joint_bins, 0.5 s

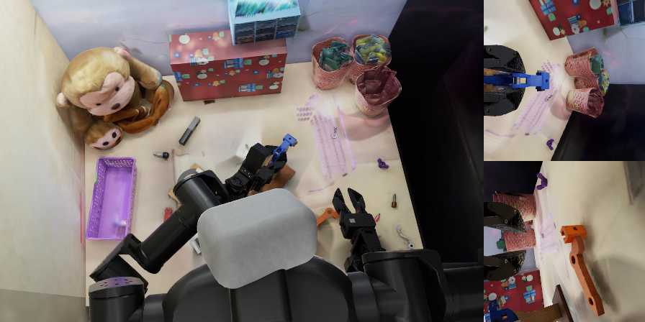R joints -5 -75 81 -116 125 41 50, 319 -307 91, 88 0 -48, 7 99 12, 28. L joints -20 20 -48 -116 34 49 15, 440 -123 163, 60 -62 -51, -72 -69 -1, 20. Camera 6 15 1266, 35 -2 -93, -10 -99 -2

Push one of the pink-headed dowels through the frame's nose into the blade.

140 132 131 126 119 142 157 78 128 128 128 128 128 128 128 0
